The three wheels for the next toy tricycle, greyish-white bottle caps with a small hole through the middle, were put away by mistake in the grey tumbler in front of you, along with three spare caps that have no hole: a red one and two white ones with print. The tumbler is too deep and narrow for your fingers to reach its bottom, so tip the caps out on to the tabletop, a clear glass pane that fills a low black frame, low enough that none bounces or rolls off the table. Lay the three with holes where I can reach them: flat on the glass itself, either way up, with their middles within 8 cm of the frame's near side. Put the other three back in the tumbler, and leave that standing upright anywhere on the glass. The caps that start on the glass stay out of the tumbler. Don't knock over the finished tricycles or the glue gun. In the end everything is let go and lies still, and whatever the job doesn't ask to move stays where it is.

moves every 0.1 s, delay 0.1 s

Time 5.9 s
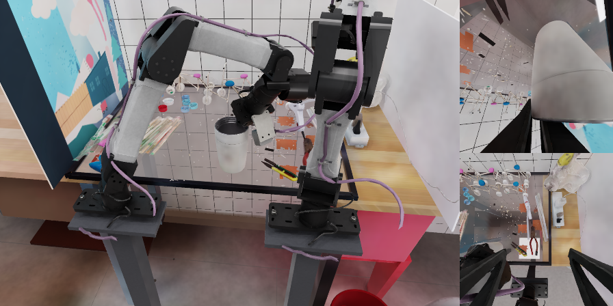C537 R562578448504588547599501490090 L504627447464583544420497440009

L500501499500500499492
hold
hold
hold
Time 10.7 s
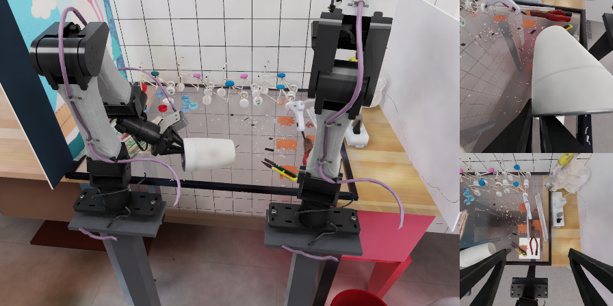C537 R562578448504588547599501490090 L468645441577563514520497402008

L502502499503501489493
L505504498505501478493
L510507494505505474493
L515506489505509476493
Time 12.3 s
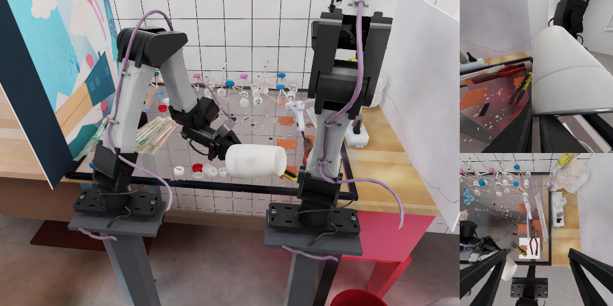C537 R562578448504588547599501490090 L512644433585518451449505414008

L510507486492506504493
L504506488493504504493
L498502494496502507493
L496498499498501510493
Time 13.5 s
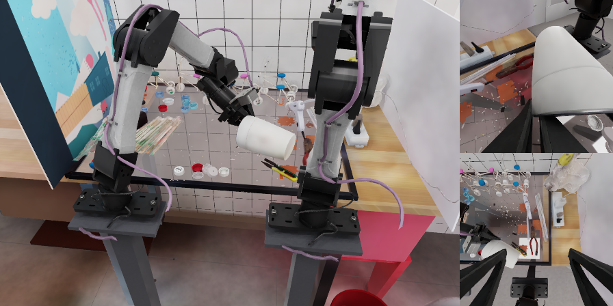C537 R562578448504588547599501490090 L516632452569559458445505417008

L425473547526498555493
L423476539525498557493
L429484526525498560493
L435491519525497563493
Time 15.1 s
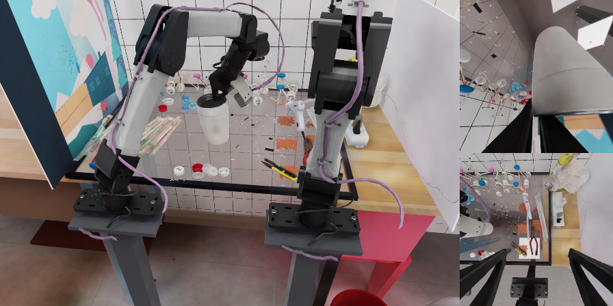C537 R562578448504588547599501490090 L486625479461589523453502412008

L482508505504504516518
L483506504504504515518
L483505504503504515515
L483504503503503515500
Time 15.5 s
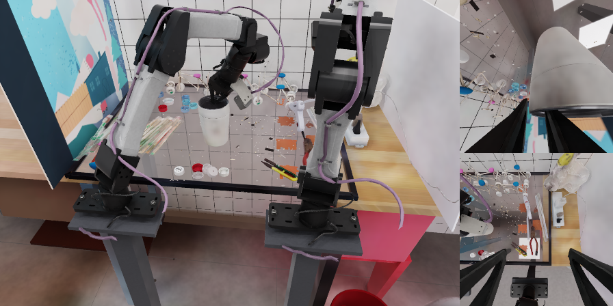C537 R562578448504588547599501490090 L486627479460588524453502412024

L484497503500504510500
L484492503497504505500
L486482502491504494500
L488471501486503485500
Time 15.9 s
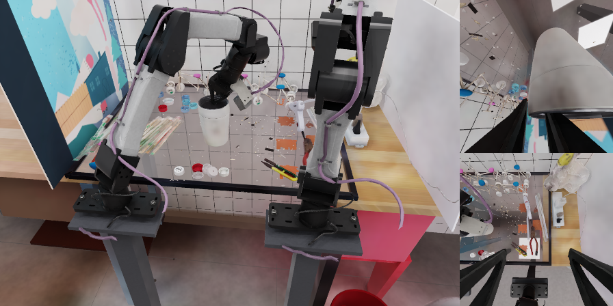C537 R562578448504588547599501490090 L486627479461590522451500413024

L489459501484503478500
L491453498483503475500
L493462481485502479506
L494474466485499483506
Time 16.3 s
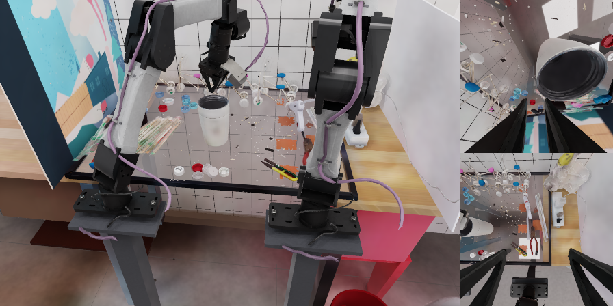C537 R562578448504588547599501490090 L485617482487599509454502411025

L492488440489492492515
L493496423493485498512
L493502415497478502518
L497503420502473502512
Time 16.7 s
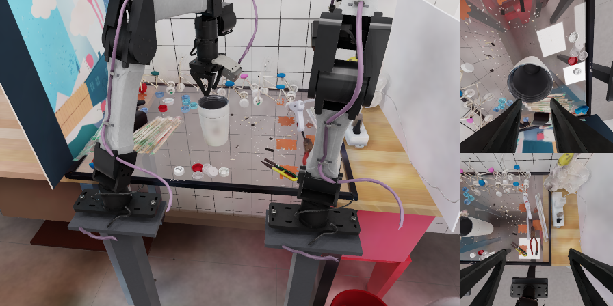C537 R562578448504588547599501490090 L484613463500600495462495408043

L497522435504470503511
L496540446504467504505
L497550465504470504500
L500550480505474504500
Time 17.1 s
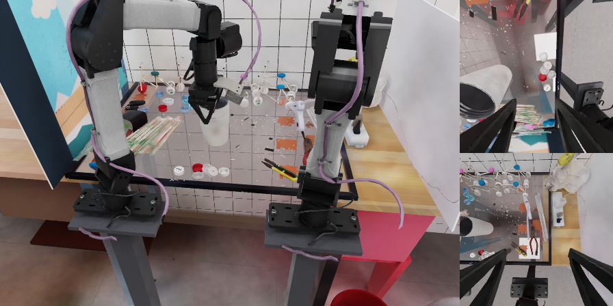C537 R562578448504588547599501490090 L484619437500600492485492401056

L502537496508480502500
L502526502509485501500
L501516505508491501500
L498510506507494502500
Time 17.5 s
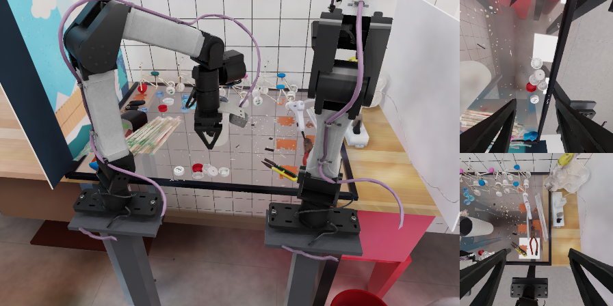C537 R562578448504588547599501490090 L485631431501600492504492400056

L495506506507497503500
L493505505506498504500
L491504504505499505500
L490503505505500505500
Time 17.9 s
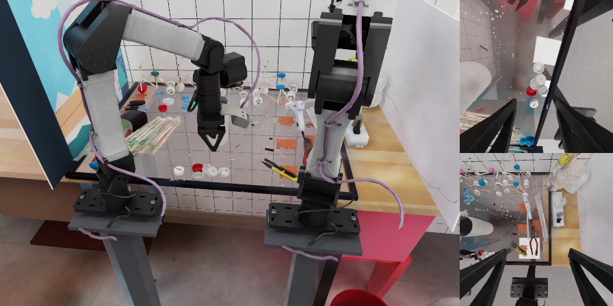C537 R562578448504588547599501490090 L487632431503600494508494401056

L490503505505501505500
L490503504505501505500
L490502505505501505500
L492501505504501504500
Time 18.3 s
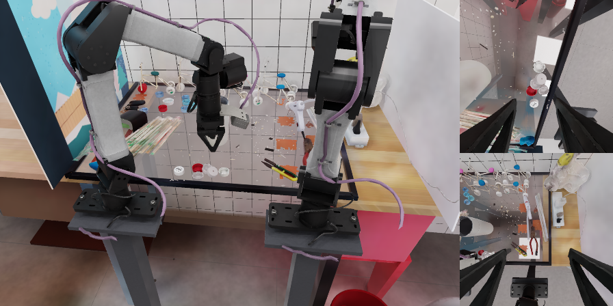C537 R562578448504588547599501490090 L486633431502600495508495400056

L495500504503500503500
L497500502
L498501500
hold
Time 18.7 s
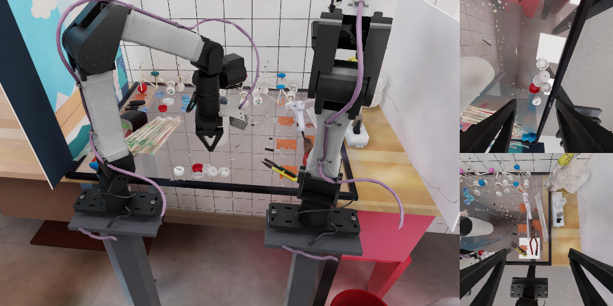C537 R562578448504588547599501490090 L485633432500600498508498400056

hold
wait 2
L508508496
L516516493
L524528491500500500495
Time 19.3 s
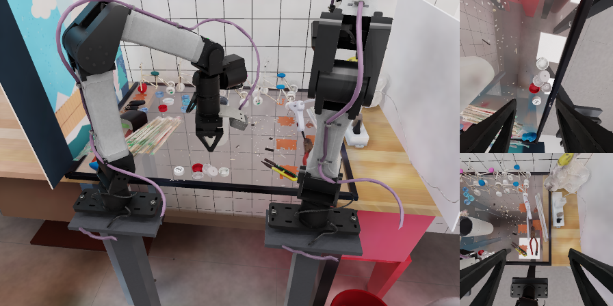C537 R562578448504588547599501490090 L485633432499600499507499400056

L529537491499499501495
L523539495
L517535500
L510532503501497498500
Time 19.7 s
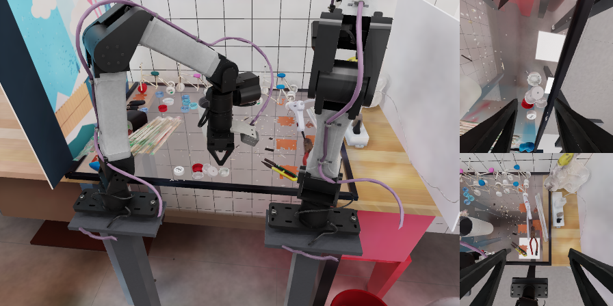C537 R562578448504588547599501490090 L492643428497600497505497400052

L508531504501498498500
L506530503
L505528503
L504522502
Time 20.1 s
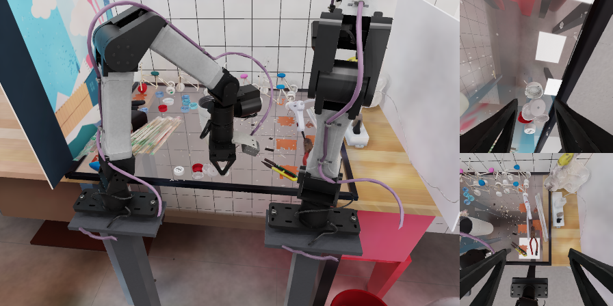C537 R562578448504588547599501490090 L492651428497600498507498400052

L503517502
L503511502
L503509501
L502507501
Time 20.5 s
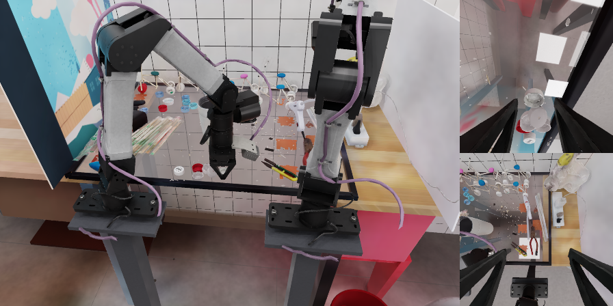C537 R562578448504588547599501490090 L493654428499600499507499400052

L501507500
L500507500
L500507500
L500506500
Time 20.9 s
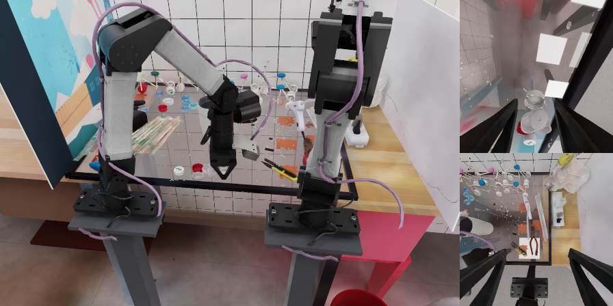C537 R562578448504588547599501490090 L493655428499600499507499400052

L500504500
hold
hold
hold
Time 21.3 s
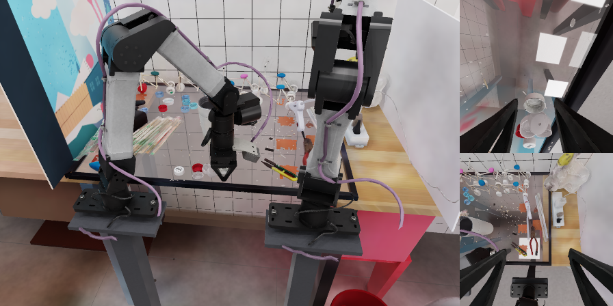C537 R562578448504588547599501490090 L493656428499600498507498400052

hold
hold
L499501499500500500466
L499502499500500500466
L500502500500500500482
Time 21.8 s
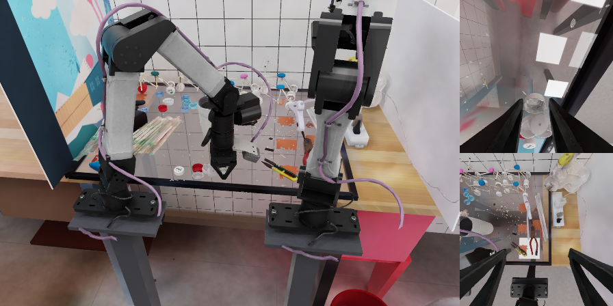C537 R562578448504588547599501490090 L493656428499600498508498400031

L500501500500500500492
L500501500500500500492
L500501500500500500492
L500488500
L500475500
L499449505500498500490
L500424511500496499490
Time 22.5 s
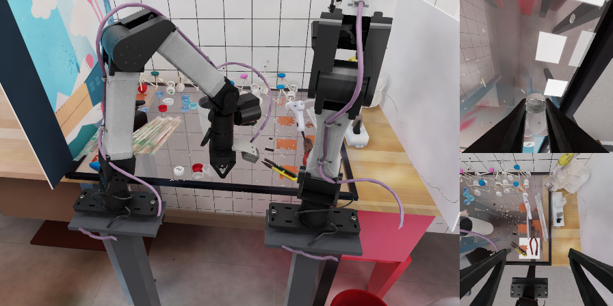C537 R562578448504588547599501490090 L492655428497600497508498400026

L501408522501492497490
L494407527501489499490
L484419532498486502490
L478428534496485505490
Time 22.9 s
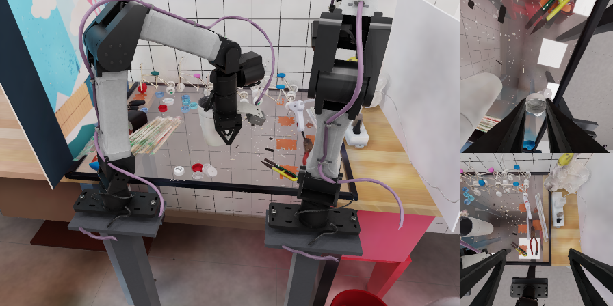C537 R562578448504588547599501490090 L497630437503600501515501401026

L476450547496485505490
L476472556495485505490
L477492552494487505490
L482499546495491504490
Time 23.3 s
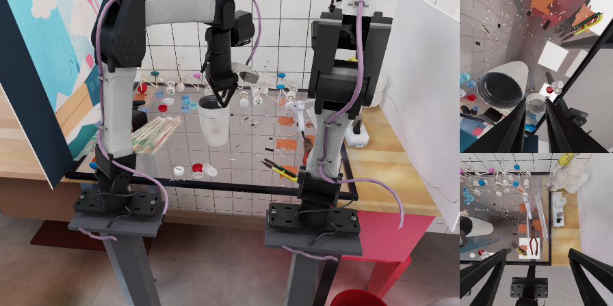C537 R562578448504588547599501490090 L492615456502600501534500406026

L489497531497495502490
L493493522
L495491511500500500490
L496492507
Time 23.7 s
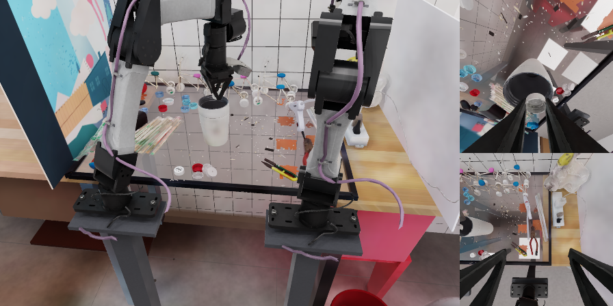C537 R562578448504588547599501490090 L489617467499600498542498409026

L496493504
L496493504
L497493503
L497493503
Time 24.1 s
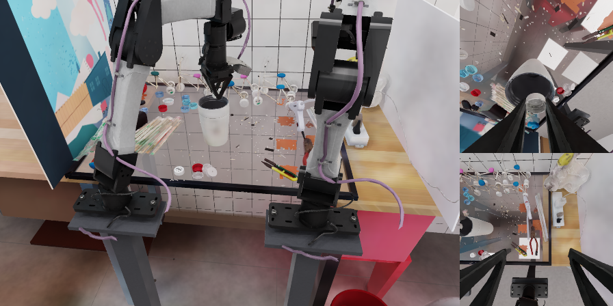C537 R562578448504588547599501490090 L488616468499600498542498409026

L498493503
L498493503
L498494502
L498497501
L499499499
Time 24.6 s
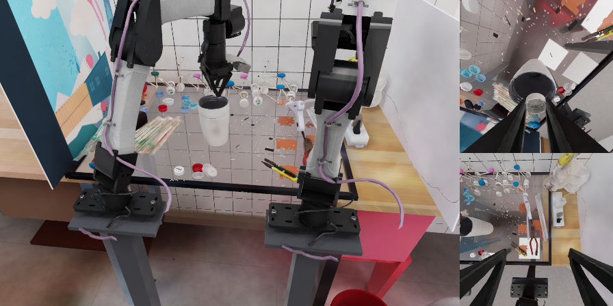C537 R562578448504588547599501490090 L488615469499600498542499409026

L500499500
hold
hold
hold
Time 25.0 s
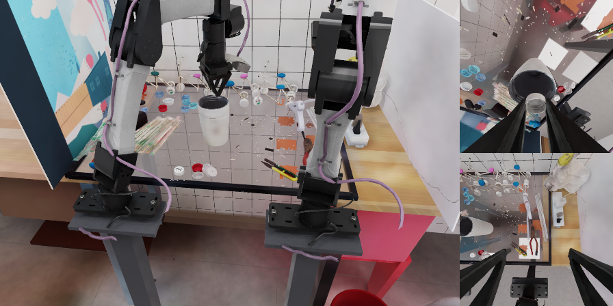C537 R562578448504588547599501490090 L488615469499600498541498409026

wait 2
L498510501
L496520502
L495531503
L496536504
L501528506
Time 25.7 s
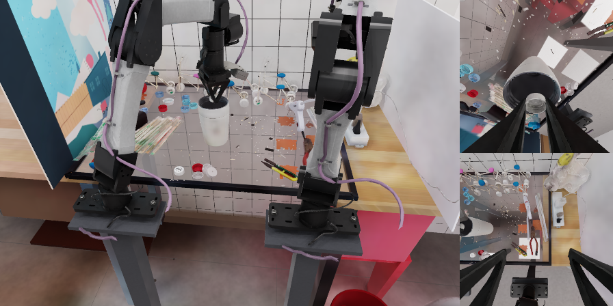C537 R562578448504588547599501490090 L486621468497600495542497409026

L504522506503500497490
L505514506503500497490
L503512504
L502508502
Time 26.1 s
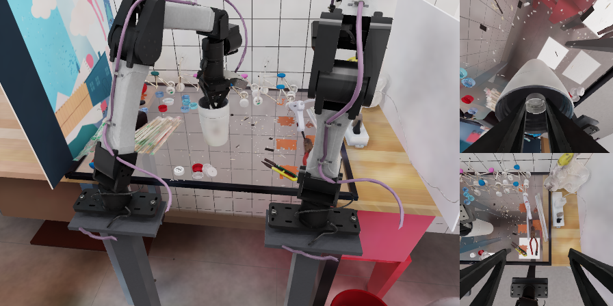C537 R562578448504588547599501490090 L486627469499600497542498409026

L501507500
L500506499500500500514
L499506498500500500509
L499506498499500500506
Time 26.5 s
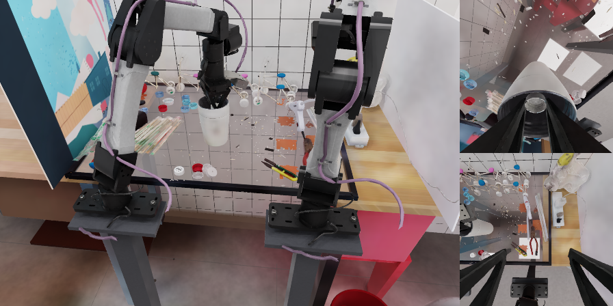C537 R562578448504588547599501490090 L487628470500600498542499409032

L499505498
L500503498
L500502499
L500502499
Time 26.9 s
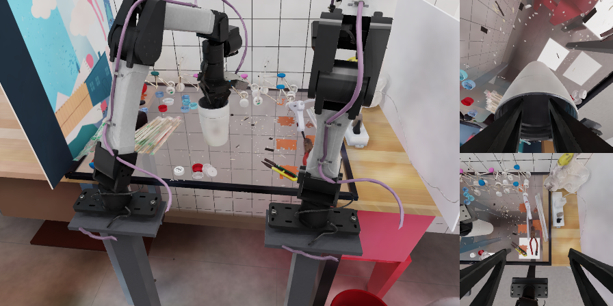C537 R562578448504588547599501490090 L487629470499600498542498409036

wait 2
L500486499
L500471500
L498453497500499500500
L496440494
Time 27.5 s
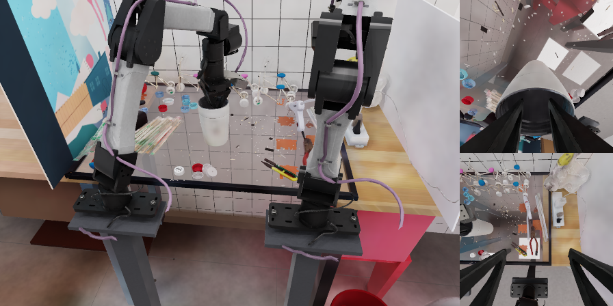C537 R562578448504588547599501490090 L487626470500600498542498409036

L482455472499493501510
L469470452498488502510
L456486432497483502518
L454491427500479500512
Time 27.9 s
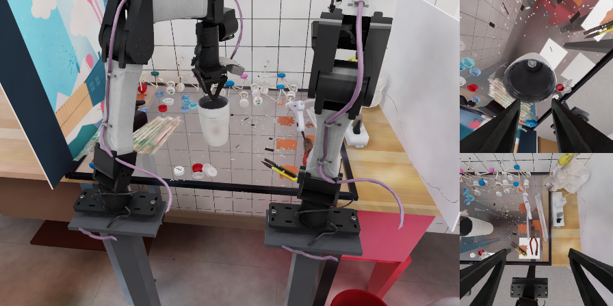C537 R562578448504588547599501490090 L482616463499600497547497412047

L458506432503478499510
L464520438504478498500
L474538452504481498500
L481550465505484497500
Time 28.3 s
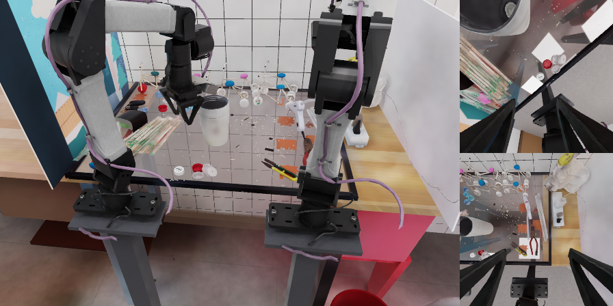C537 R562578448504588547599501490090 L466620437497600494562497422059

L495561486506489496496
L505569502507493495500
L513560513508496495495
L516550518508497494500
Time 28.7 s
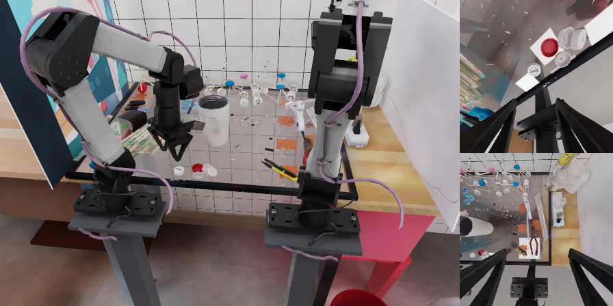C537 R562578448504588547599501490090 L459641427495599491570497429056

L517534518509498494500
L515525516508498494500
L511516511507499495500
L507511507505499497500
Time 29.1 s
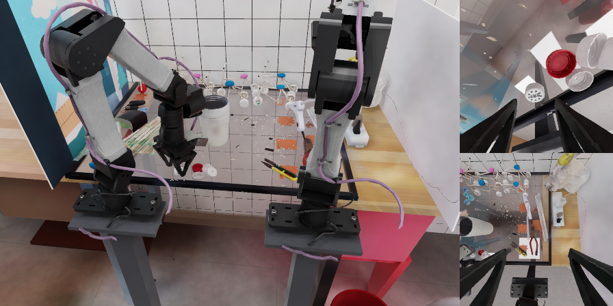C537 R562578448504588547599501490090 L461654429498600494571498429054

L505505505504499498500
L505501504503499498500
L504499503
L503499502
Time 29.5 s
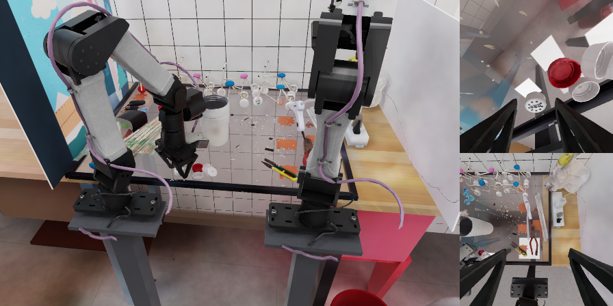C537 R562578448504588547599501490090 L462656430500600497571498429054

L502499501
L502499501
hold
hold
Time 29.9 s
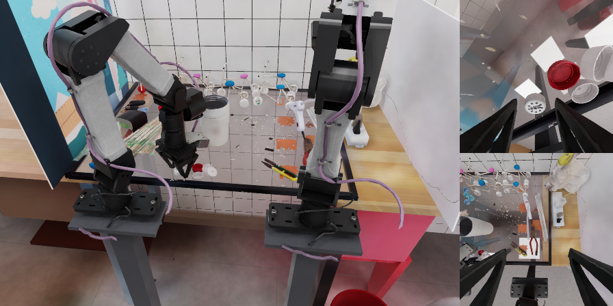C537 R562578448504588547599501490090 L462656430500600497571498430054

hold
hold
hold
L500500501501500500464
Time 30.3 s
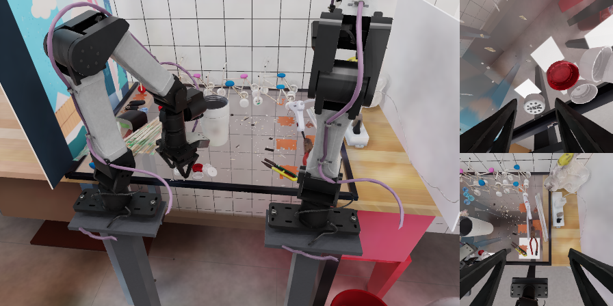C537 R562578448504588547599501490090 L462656430500600498571498430054

L500502501501500500464
L500502501501500500481
L500502500500500500492
L499502499500500500492
